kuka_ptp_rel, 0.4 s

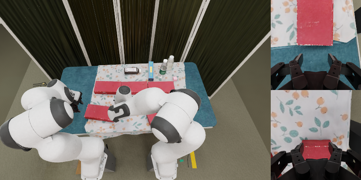R joints 20 0 28 -153 22 161 79, 306 84 102, 2 20 -98, -99 12 0, 60. L joints 1 -9 25 -157 -10 143 86, 341 382 108, -2 -20 -98, -99 12 0, 59. Camera -142 -38 1136, 53 -1 -85, -1 -100 0

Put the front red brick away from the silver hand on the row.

R: PTP_REL {A1 0.00, A2 0.07, A3 -0.01, A4 0.07, A5 -0.14, A6 0.02, A7 0.11}
R: GRIP(59.8)
L: PTP_REL {A1 -0.56, A2 -0.06, A3 0.56, A4 -0.10, A5 0.18, A6 0.05, A7 -0.14}
